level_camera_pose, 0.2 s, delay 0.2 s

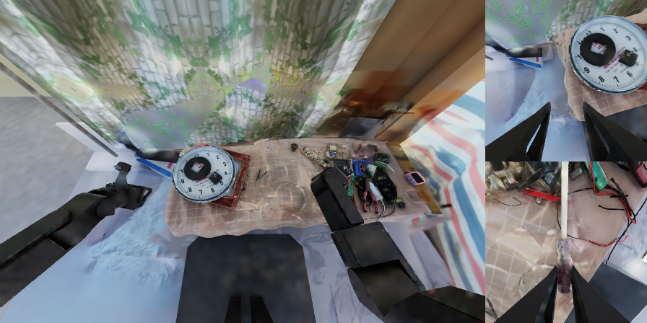R 343 626 225, 21 97 10, 48 -1 -88, 19. L -353 530 192, 11 83 55, 98 -1 -18, 51. Base. Camera 700, 1 86 51, 100 -1 0
R586656306521597510548499412019 L412632298511583555598499482051 B500500500

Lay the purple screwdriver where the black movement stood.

R572657309517598512563499422006 L412632298511583555598500482052
